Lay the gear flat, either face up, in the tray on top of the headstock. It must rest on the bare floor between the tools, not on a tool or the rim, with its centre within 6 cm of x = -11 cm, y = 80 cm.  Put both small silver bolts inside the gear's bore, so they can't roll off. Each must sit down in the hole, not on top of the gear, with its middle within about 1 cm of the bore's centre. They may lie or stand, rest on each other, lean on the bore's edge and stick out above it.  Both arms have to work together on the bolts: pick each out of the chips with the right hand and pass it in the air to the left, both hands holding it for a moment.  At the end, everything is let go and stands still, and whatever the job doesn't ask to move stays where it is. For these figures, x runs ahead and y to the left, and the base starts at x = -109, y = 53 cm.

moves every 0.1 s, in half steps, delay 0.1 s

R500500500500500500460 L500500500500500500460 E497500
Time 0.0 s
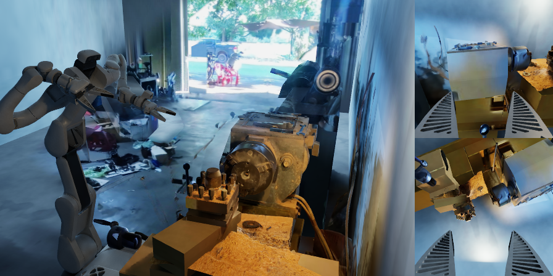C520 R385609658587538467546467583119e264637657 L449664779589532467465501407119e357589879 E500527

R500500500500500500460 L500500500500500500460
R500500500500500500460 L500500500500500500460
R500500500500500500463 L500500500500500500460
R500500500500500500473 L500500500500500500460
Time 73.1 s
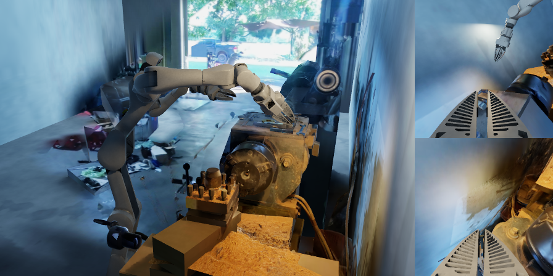C520 R595620625568565533430572503009e454580598 L542620737568503427435550442020e412653834 E500527

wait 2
L504500502e504502500
L512496503496500500500e514510497
L524490504490500501500e526520494
L538480505486500499500e539528491
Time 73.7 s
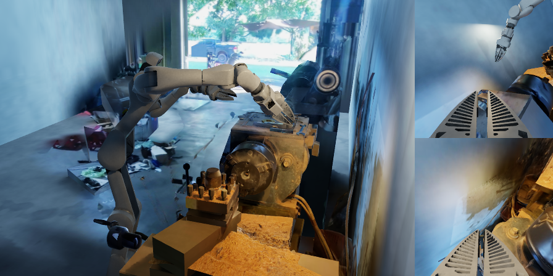C520 R595620625568565533430572503009e454581598 L543620737568502427435548441020e414654834 E500527

L550474504484502499500e555536486
L560468499480502498500e571540483
L568464491478504498500e582542476
L573460480476508498500e596540473
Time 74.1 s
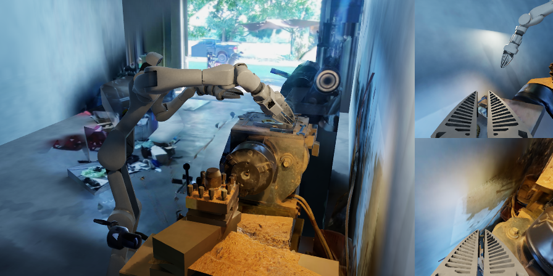C520 R595620625568565533430572503009e454580598 L553616735567494426433540437020e426661831 E500527

L576456464478512500500e612534467
L574454446480514500500e624526465
L575452426482516499500e631516460
L571452404486520499500e639502455
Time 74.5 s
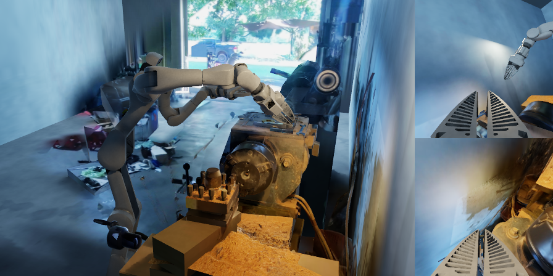C520 R595620625568565533430572503009e454580598 L567611724559484421426529439020e448667824 E500527

L561448385490522499500e645486451
L550446366496524498500e645468449
L539450353502524498500e644452447
L530458345508524495500e638434445
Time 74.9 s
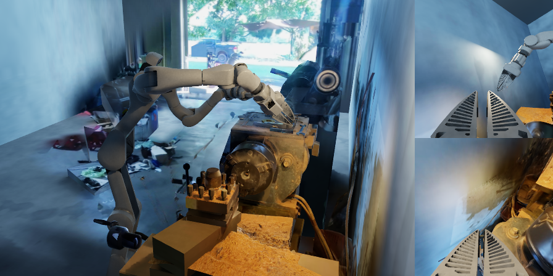C520 R595620625568565533430572503009e454580598 L577605697544481412416524452020e476663814 E500527

L520470342516522493500e630420444
L510478347521520490500e618406443
L505488357525518490500e606396444
L506502371529514488500e590390447
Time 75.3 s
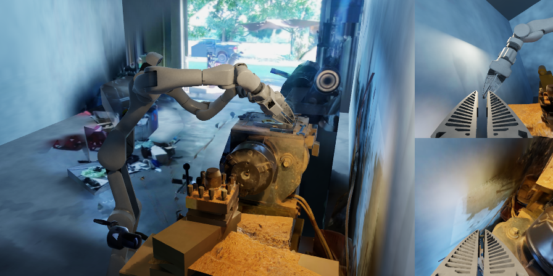C520 R595620625568565533430572503009e454580598 L579605663529493405410532470020e501647803 E500527

L512512389531510486500e576386448
L519516410531506484500e561386453
L529516432531502484500e547388456
L539518453531498482500e535394459
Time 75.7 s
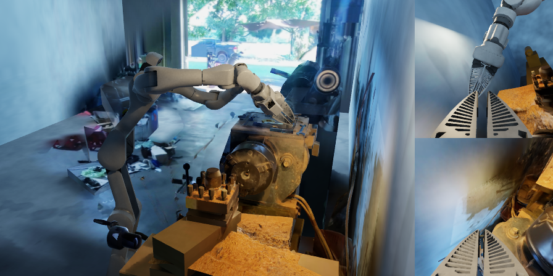C520 R595620625568565533430572503009e454580598 L581613641522514403411544486020e515626793 E500527

L546514470529496482500e525402464
L549510484525494482500e516414469
L546502495521494484500e510426475
L540496501517494487500e504440480
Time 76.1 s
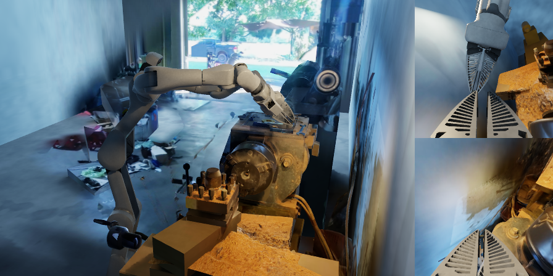C520 R595620625568565533430572503009e454580598 L590619635527531409417555494020e520608786 E500527

L532494504511496489500e503458486
L520496502508498493500e501476492
L508494501e500490496
L500496498
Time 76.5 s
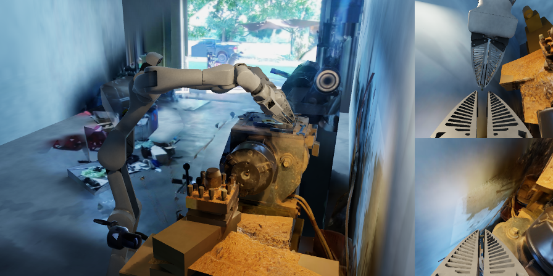C520 R595620625568565533430572503009e454580598 L595619636532536412421561496020e520600783 E500527

hold
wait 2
L500500494
L499502490
L499502488
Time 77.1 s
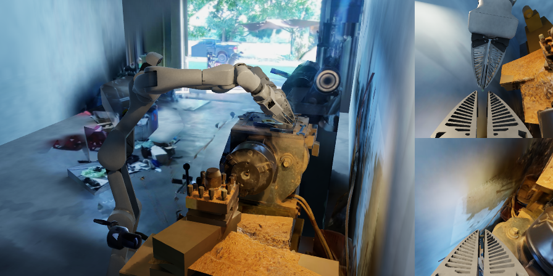C520 R595620625568565533430572503009e454580598 L595619636532536412421561496020e520600783 E500527

L501500488
L501498490
L501498490
L501500490
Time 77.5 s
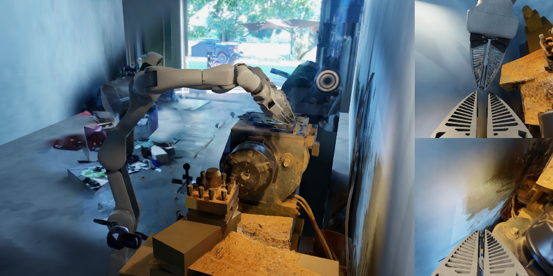C520 R595620625568565533430572503009e454580598 L595620634532536412421561497020e520600781 E500527

L501500490
L501500490
L501498492
L501498492
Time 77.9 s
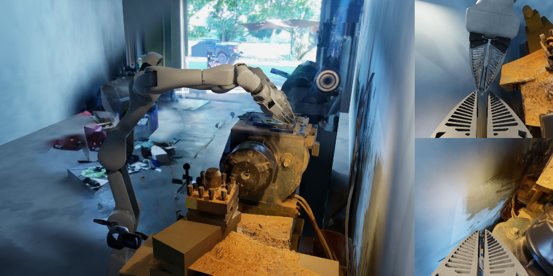C520 R595620625568565533430572503009e454580598 L596620632532536412421561497020e520599779 E500527

L501500492
L501500490
L501500490
L501498492
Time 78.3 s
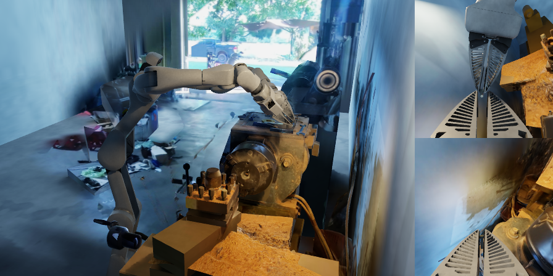C520 R595620625568565533430572503009e454580598 L596620631532536412421561497020e520599778 E500527

L502498496498500500495
L500498498498500500495
L500500500498500500492
L500498500498500500493
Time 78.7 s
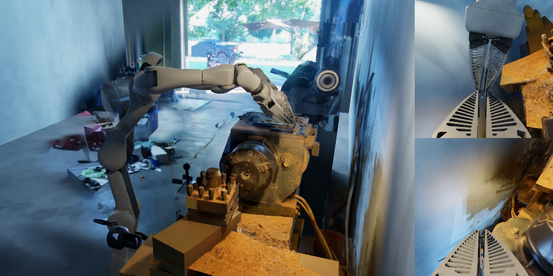C520 R595620625568565533430572503009e454580598 L596620630532536412421561496013e520599777 E500527

L500498500498500500495
L498500498500500500495
L498500500500500500495
hold
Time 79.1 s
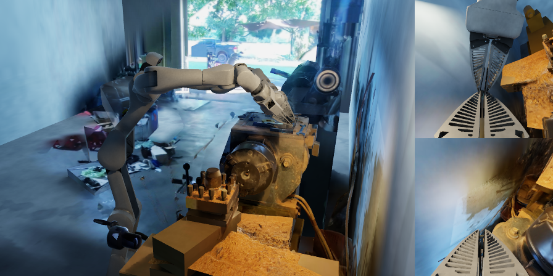C520 R595620625568565533430572503009e454580598 L596620630532536412421561496005e520599777 E500527

L498500498500500500505
hold
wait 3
R502502500500500500514
R502502500500500500512
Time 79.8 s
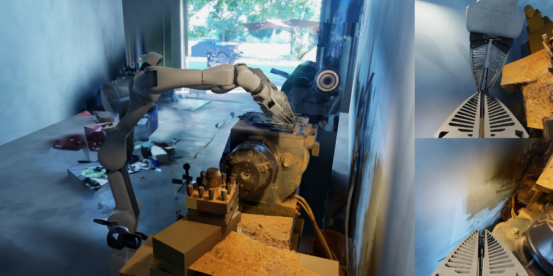C520 R595620625568565533430572503011e454580598 L596620630532536412421561496005e520599777 E500527

R500500502500500500508
R500502502
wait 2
R485468483500500502505
R471432466500500502505
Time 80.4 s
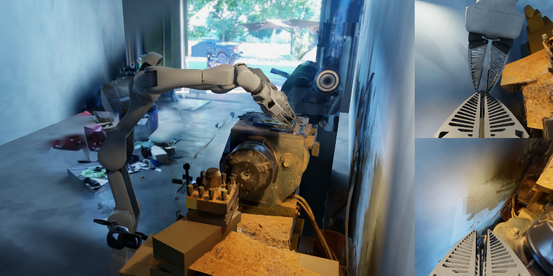C520 R595620624568566533430571503021e454580598 L596620630532536412421561496005e520599777 E500527

R480442479
R494476496
R498496504
R498500504
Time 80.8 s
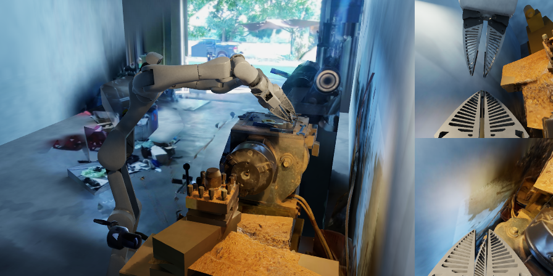C520 R592612620568566532430571503024e453579598 L596620630532536412421561496005e520599777 E500527

R498500506
R496500506
R496500506
R498500506
R498500506
R498500506
R498500506
R498500506
R498500506
R498502504
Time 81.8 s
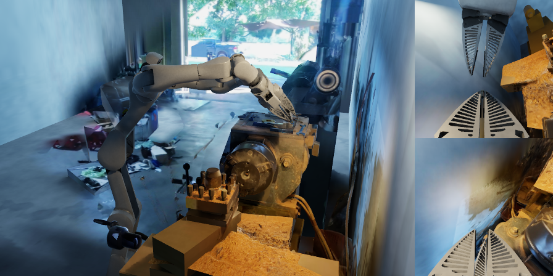C520 R592612620568566533430571503024e453579598 L596620630532536412421561496005e520599778 E500527

R498502502
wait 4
L505500510498498502500e500504506
L519498533493494509500e502510524
L543498569487486519500e500520550
L564502607484478525500e495530573
